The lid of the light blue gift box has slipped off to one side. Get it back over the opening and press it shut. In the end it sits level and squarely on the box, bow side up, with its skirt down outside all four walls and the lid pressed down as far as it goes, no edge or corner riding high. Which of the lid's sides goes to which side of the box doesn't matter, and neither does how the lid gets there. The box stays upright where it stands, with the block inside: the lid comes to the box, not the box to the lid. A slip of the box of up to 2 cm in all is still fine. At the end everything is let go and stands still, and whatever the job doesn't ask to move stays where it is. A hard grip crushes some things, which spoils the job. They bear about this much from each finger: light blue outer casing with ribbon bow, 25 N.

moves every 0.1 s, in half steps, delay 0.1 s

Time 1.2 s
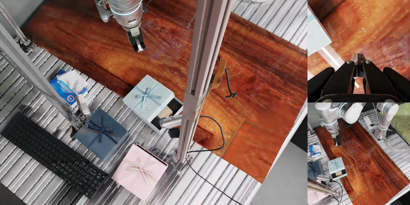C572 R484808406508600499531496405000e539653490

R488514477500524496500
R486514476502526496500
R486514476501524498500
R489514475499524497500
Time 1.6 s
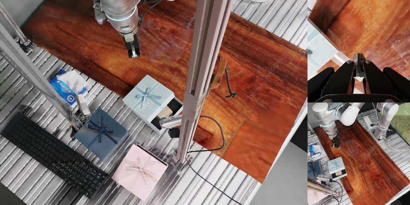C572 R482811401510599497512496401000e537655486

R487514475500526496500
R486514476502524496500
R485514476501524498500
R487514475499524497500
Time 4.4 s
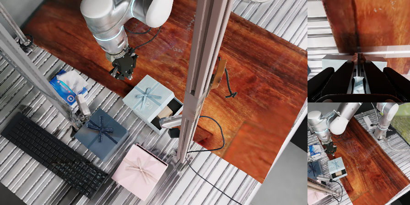C572 R474822382515598486435500424000e530665468

R495504496500506500500
R496504498
R496506498
R497508497
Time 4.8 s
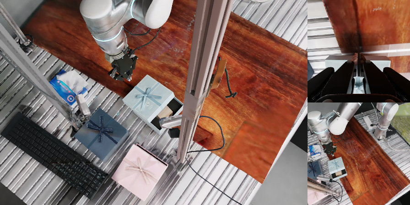C572 R474822381515598486432500426000e530666467

R497506497
R497504497
hold
hold
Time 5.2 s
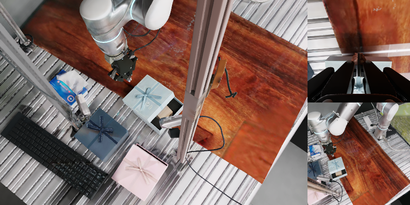C572 R473823381515598486432500427000e530666466

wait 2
R500514500
R500524500
R504532502
R504532502
R506532501501502498500
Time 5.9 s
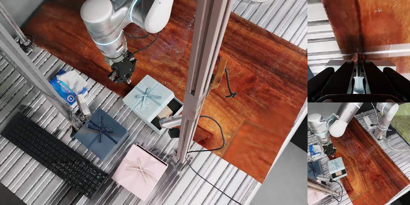C572 R473827380515598485432499427000e529668464

R509532500
R510532498
R510532498
R510520498
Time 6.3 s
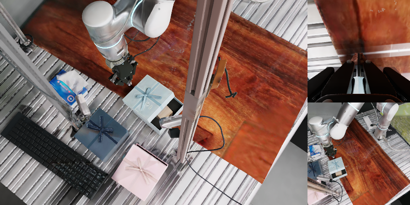C572 R473833380515598485431500428000e528671461

R511518494
R514520489
R518528489
R514520493
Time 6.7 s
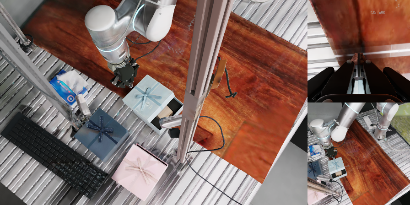C572 R475837379515598485431500428000e527673459

R516506490
R519492482
R517490481
R517486481
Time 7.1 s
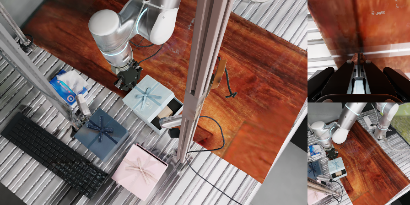C572 R478839377515598486431501428000e528673457

R518480480
R521476477
R520476476
R519476478
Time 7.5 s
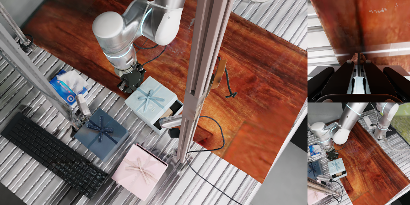C572 R481836373515598486431501428000e530673457

R520478480
R518478480
R517480481
R514482482
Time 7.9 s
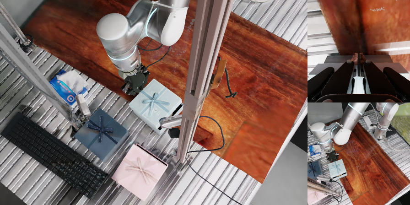C572 R485833370515598486431501428000e532671458

R514482484
R511484485
R510484487
R506488492
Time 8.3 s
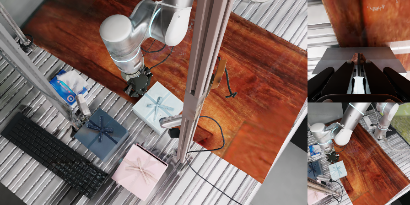C572 R488830367515598486431501428000e534671458

R502492495
R499494497
R499494497
R499496497
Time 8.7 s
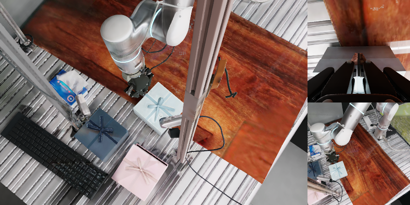C572 R488830367515598486431500428000e534670458

hold
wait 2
R495484506
R488470512
R496460500504500506500
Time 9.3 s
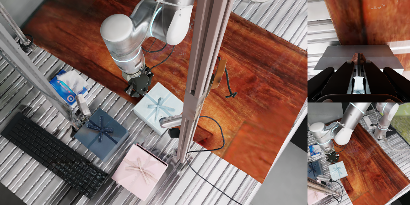C572 R488827367516598486431501427000e535669459

R506460492510500511500
R528474482510496511524
R528486477507496510524
R521496483507498508522
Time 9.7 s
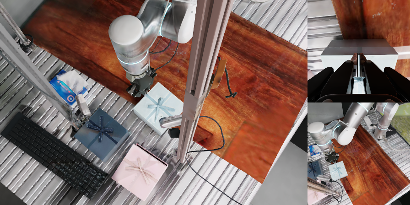C572 R490821365510599491431500427002e539667460

R515498487506498507508
R516502483506498507524
R520508485508500506524
R522510481508498506522
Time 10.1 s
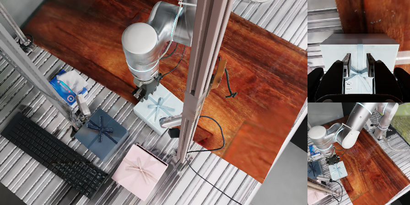C572 R494819361504600496432500427033e544668457

R519508482506498507508
R515510485503498503524
R516514490502498501524
R513516491502500501522
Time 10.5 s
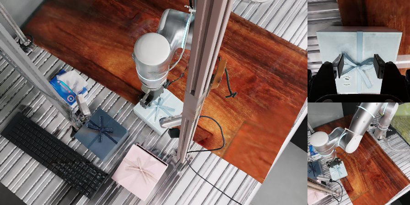C572 R498820358500600499433500426057e547669454

R514516489502500501508
R511514490
R507512494
R506512496500500500524
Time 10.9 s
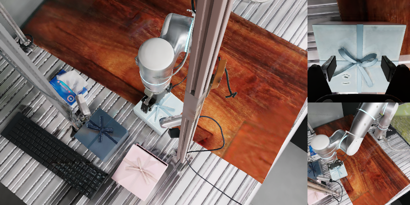C572 R500822356500600500433500426072e548671452

R508514497500500500524
R508516497501500498523
R510516498503500499508
R508514497
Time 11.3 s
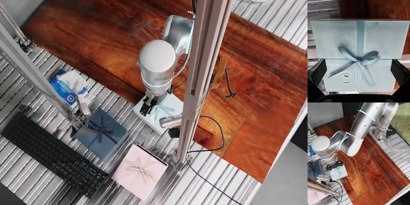C572 R501823354500600499432500426096e548672451

R508512497
R505512498
R504512500
R504510500
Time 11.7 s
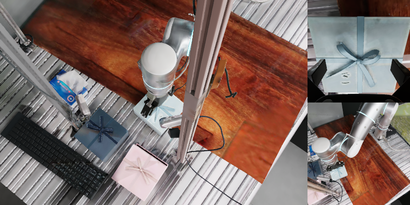C572 R502825354500600500432500426096e548673450

R506512501
R505512498
R506514501
R506512501
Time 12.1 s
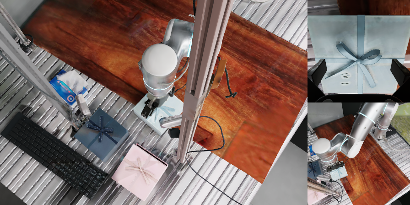C572 R502825353500600500432500426096e548673449

R506512501
R506514501
R506514501
R506514501
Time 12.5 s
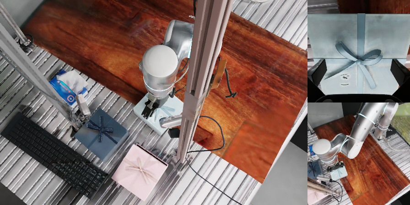C572 R503827353500600500432500426096e549674449

R506512501
R506512501
R504510500
R504508502
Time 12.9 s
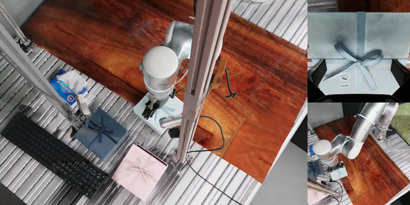C572 R503828353500600500432500426096e549674448

R504506502
R504506502
R504506502
R504504502
hold
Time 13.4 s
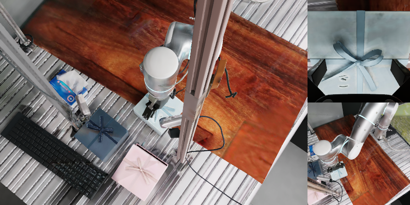C572 R503828353500600500432500426096e549675448

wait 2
R499504502
R499506502
R500506500
R499506502
R499504502
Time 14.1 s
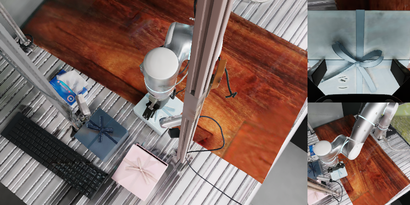C572 R504829353500600500432500426096e549675447

R500504500
R499504502
R499504502
R499504502
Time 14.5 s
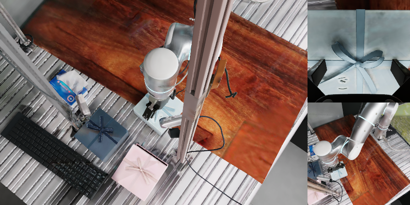C572 R503830352500600500432500426096e549675447

R499506502
R500500500
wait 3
R500472500
R500444500
R497402492
R495376487
R492388483
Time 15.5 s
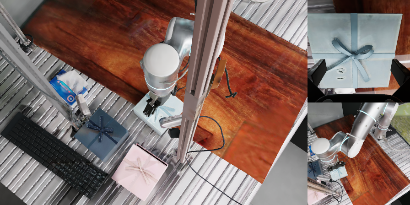C572 R505819354501600502433502426096e549671451

R491410485
R494452493
R496478494
R496492498
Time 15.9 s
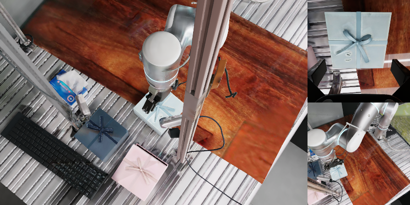C572 R504806352501600500433501426096e549667457

R496496500
R496496500
R497496501
hold
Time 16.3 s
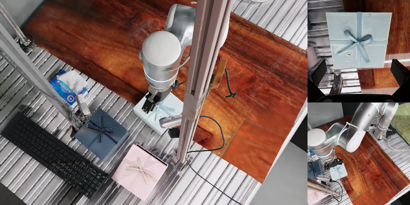C572 R504805352500600500432500426096e550666457

hold
hold
hold
hold
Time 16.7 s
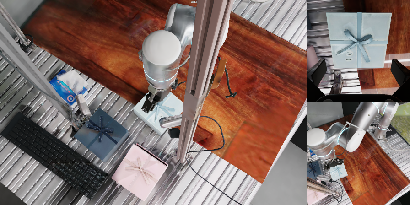C572 R504805352500600500432500426096e550666458

hold
hold
hold
hold
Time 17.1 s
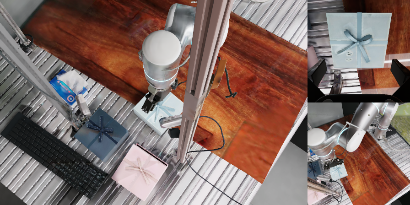C572 R504805352500600500432500426096e550666458

hold
hold
hold
hold
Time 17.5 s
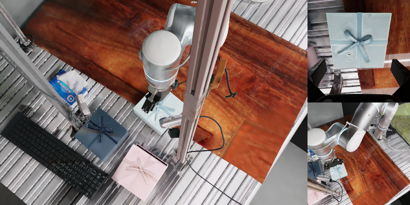C572 R504805352500600500432500426096e550666458

done
